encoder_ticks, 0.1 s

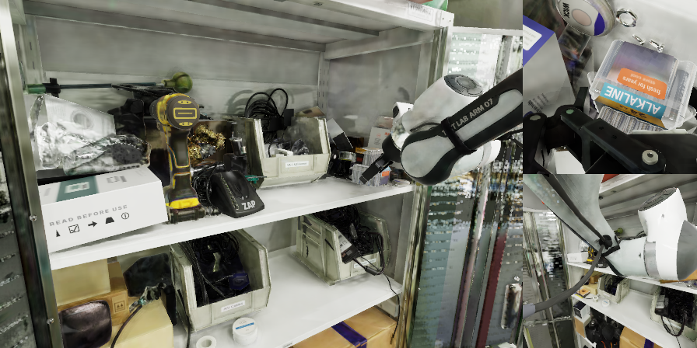R joints -32 16 14 -109 -19 176 -17, 757 -222 347, 74 -20 -65, -10 92 -39, 89. Camera 168 436 527, 86 -45 -22, -46 -89 1
1686,2232,2212,805,1827,4054,1849,89

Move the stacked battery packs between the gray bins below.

1703,2229,2199,804,1815,4049,1869,89
